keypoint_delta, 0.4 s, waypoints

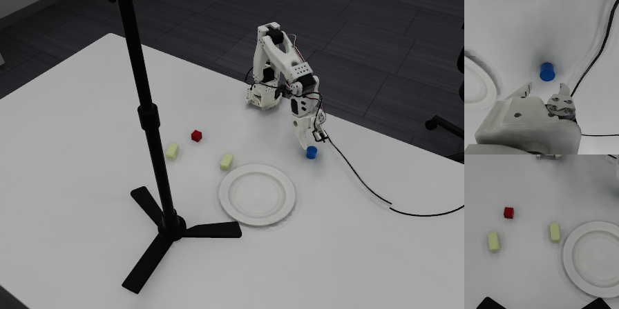R 189 663 657, 15 96 -25, 85 1 52, 39. Camera 712, 0 73 68, 100 0 0

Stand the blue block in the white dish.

R504530504508499498498499496
